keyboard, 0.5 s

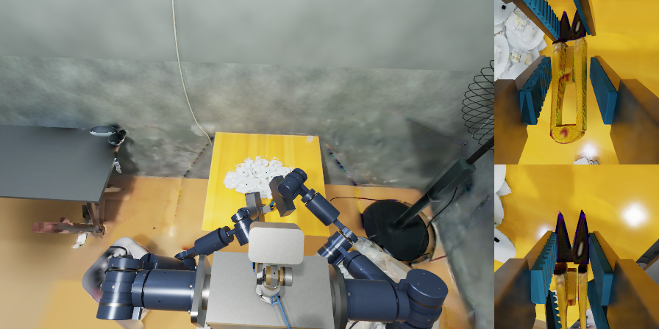R 117 1239 595, -26 96 4, 29 11 -95, 22. L 79 1226 580, 35 81 48, 17 45 -88, 29. Camera 1312, 0 83 56, 100 0 0

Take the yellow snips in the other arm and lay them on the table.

R> a3 f1 s4 z59 L> x9
